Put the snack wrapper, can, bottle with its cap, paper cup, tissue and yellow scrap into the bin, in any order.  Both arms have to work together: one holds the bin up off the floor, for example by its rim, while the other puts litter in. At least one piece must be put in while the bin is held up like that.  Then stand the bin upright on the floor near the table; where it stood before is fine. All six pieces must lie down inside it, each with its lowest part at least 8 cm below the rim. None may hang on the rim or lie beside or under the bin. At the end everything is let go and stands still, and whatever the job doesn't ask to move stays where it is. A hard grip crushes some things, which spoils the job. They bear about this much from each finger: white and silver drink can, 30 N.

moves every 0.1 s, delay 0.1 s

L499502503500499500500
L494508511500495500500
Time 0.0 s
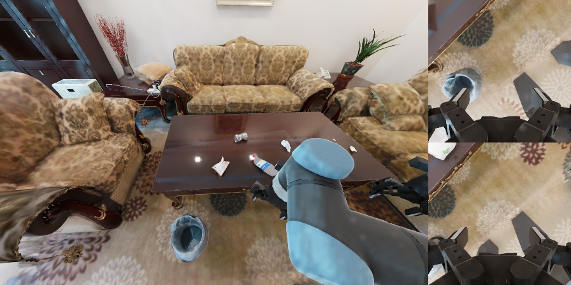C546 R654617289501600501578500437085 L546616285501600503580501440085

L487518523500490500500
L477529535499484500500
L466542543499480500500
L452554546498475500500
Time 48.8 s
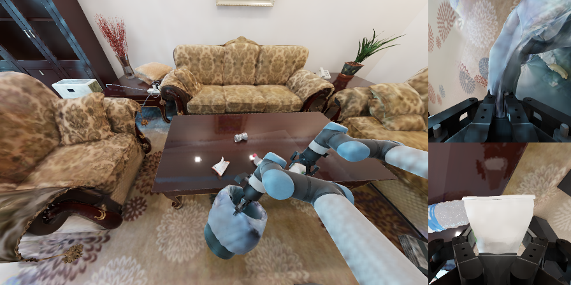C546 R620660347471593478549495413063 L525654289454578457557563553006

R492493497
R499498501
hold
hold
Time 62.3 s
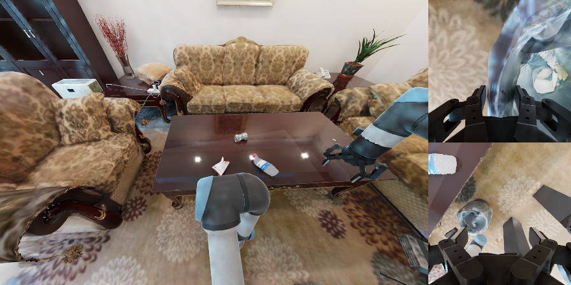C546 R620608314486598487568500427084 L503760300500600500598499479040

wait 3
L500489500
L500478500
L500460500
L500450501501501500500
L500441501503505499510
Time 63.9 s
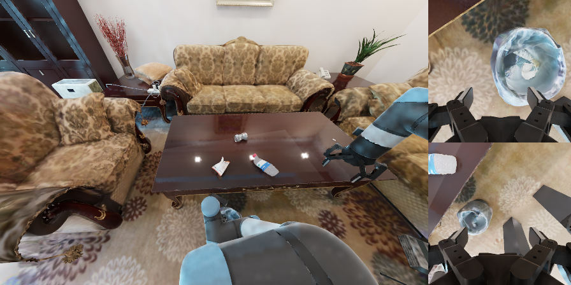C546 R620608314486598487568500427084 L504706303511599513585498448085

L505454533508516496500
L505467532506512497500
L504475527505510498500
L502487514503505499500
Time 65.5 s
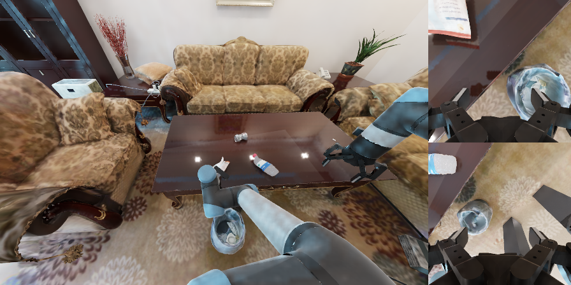C546 R620608314486598487568500427084 L507685341518596520574500433085

L518476596
L520478583
L519483564
L514491540
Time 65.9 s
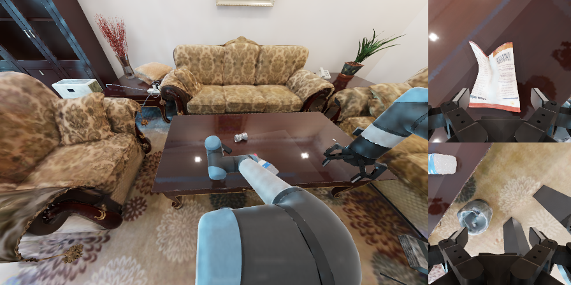C546 R620608314486598487568500427084 L513677370518596520574500433085

L507499518
L502503504
L500505499
L500504499
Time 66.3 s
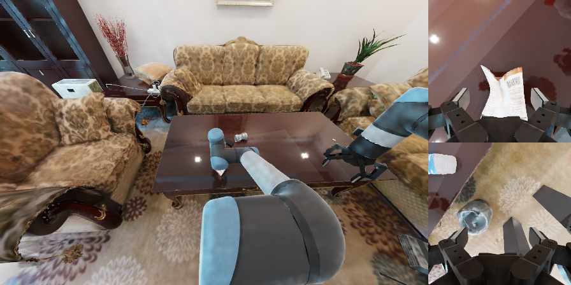C546 R620608314486598487568500427084 L515674377518596520574500433085

L500504499
L500504499
L500503500
L500502500
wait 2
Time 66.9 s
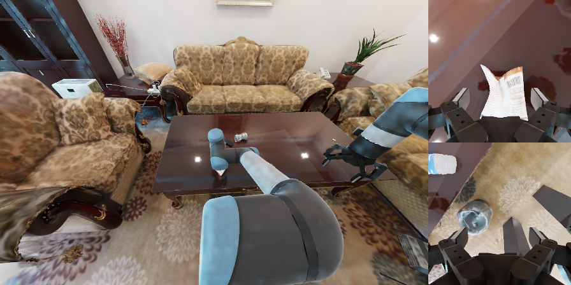C546 R620608314486598487568500427084 L515675377518596519574500433085

hold
L503506499499499501500
L505512499499498501500
L505514499500497501500
L504514499
L503515499500498500500
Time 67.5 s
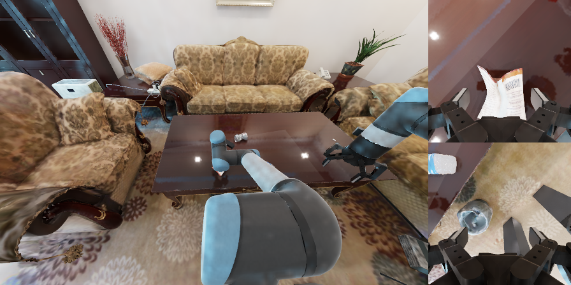C546 R620608314486598487568500427084 L516679377516597520576501435085

L503516499
L502516499
L502517500500499500500
L502516500
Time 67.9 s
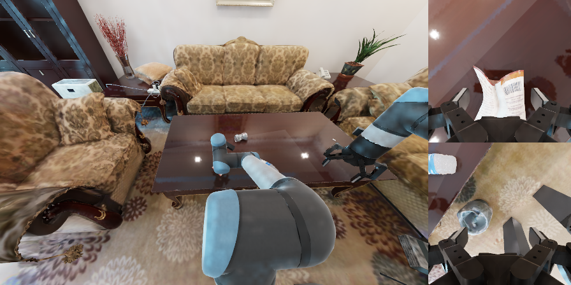C546 R620608314486598487568500427084 L517684377516597520577500436085

L502516500
L502516499
L501515500
L501509499499500500460
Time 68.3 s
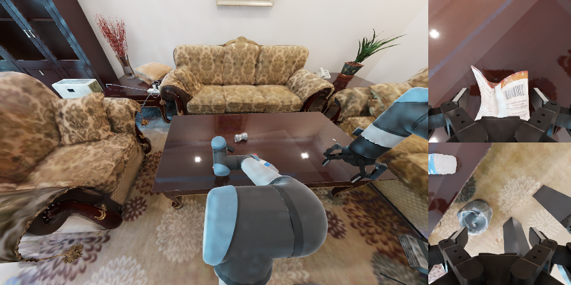C546 R620608314486598487568500427084 L518689378516597520577500436085

L500504499499500500460
L500501500500500500460
L500500500500500500460
L500500500500500500460
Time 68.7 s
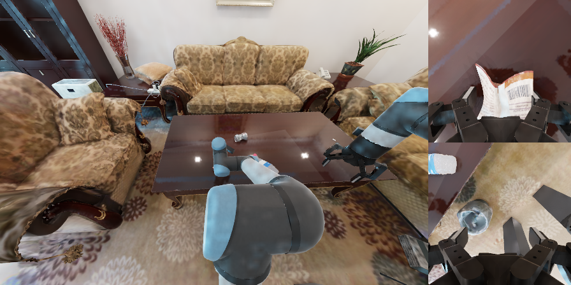C546 R620608314486598487568500427084 L518691378516597519577500436065

L500500499500500500460
L500499501501500500460
hold
hold
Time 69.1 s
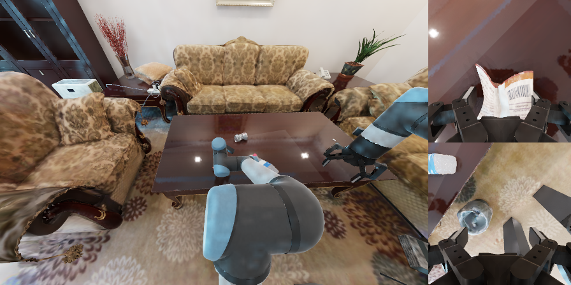C546 R620608314486598487568500427084 L518691378516597520577500436065

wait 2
L499488499
L498477498
L498468497
L497467498
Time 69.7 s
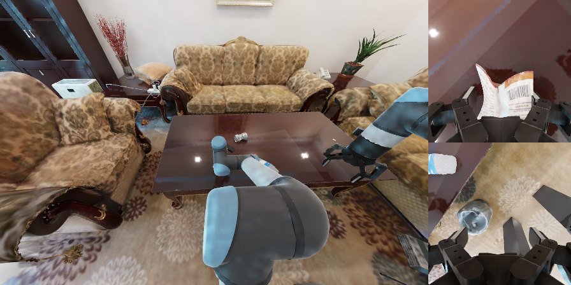C546 R620608314486598487568500427084 L518685377516597519577500436065

L498477500
L498487501
L499495502
L499495502
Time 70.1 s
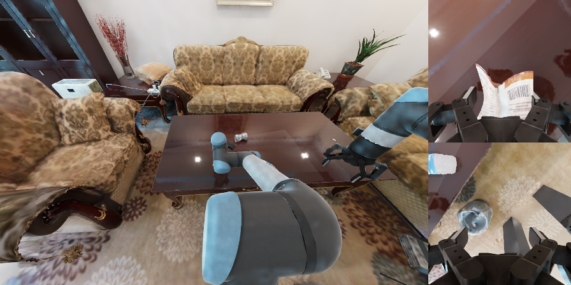C546 R620608314486598487568500427084 L517680376516597519577500436065

L499495502
L499496502
L500497501
L500498501
hold
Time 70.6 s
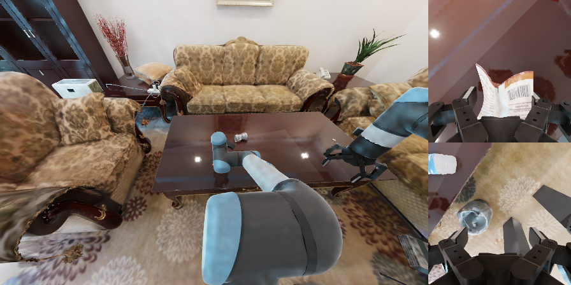C546 R620608314486598487568500427084 L517680376516597520577500436065

hold
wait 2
L502500494499499500490
L506499477498497500490
L512499452496494501490
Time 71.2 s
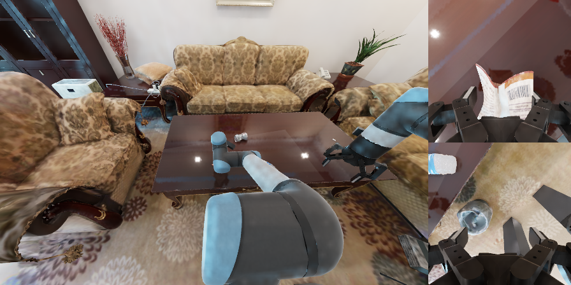C546 R620608314486598487568500427084 L518679374516597519578499437065

L517500428495492501490
L519503412494490501490
L518506402494489501490
L515508400494489502490
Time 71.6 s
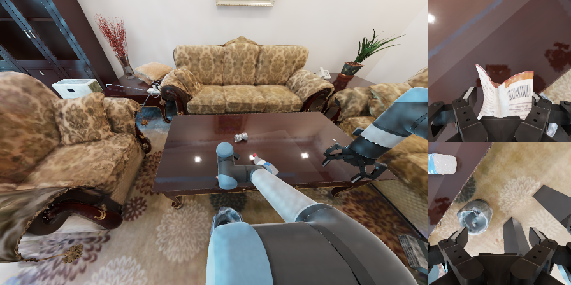C546 R620608314486598487568500427084 L524680345513598514585496447065

L511510406495491503490
L507510423496493502490
L504508450497495501490
L502504477498497501490
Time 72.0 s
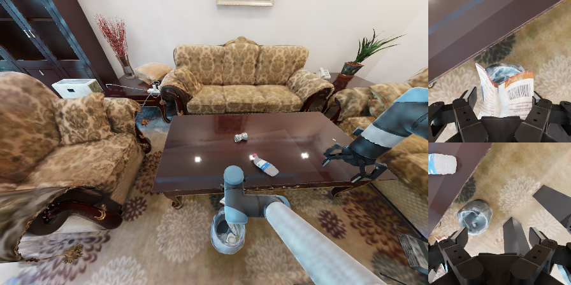C546 R620608314486598487568500427084 L527683316510599510589496456064

L501502494
hold
L500501498
L500501498
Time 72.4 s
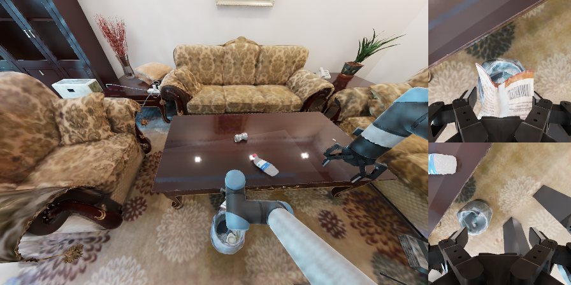C546 R620608314486598487568500427084 L527683315509599509590496457064

L500501499
L500502499
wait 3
L501506500
L501521501499498500490
L502543502498496501490
L502564499497493502490
L503578493496492502490
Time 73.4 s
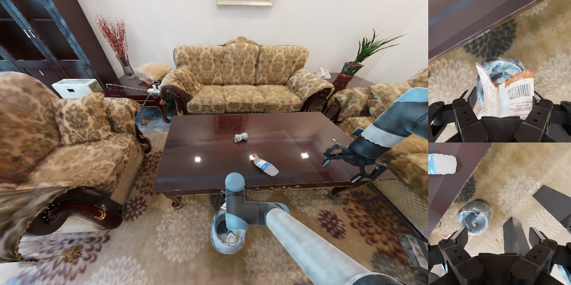C546 R620608314486598487568500427084 L528693315508599508591496459064

L502586485496491502490
L502588477495491503490
L501584470496491504490
L500575465496491503490
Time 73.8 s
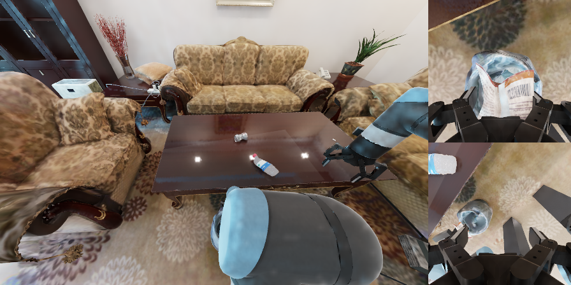C546 R620608314486598487568500427084 L528723310504600504595497470064

L499562465497493503490
L498546470497494502490
L499528479498497502490
L499512490
